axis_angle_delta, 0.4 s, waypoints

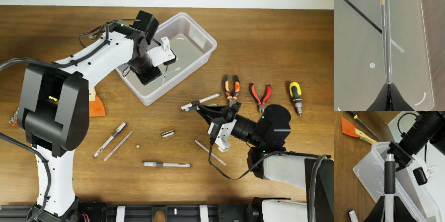R 275 -104 142, 49 86 -14, 63 -23 74, 10. L 422 43 59, 14 -21 -97, -85 -52 -1, 1. Camera 39 -1 747, 36 -1 -93, 1 -100 1

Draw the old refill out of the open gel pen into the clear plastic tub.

right position: 0.0 0.0 0.0; gripper: 0.0
left position: 0.0 0.0 0.2; rotation: 0.31 -0.95 0.00 0.2; gripper: 1.6
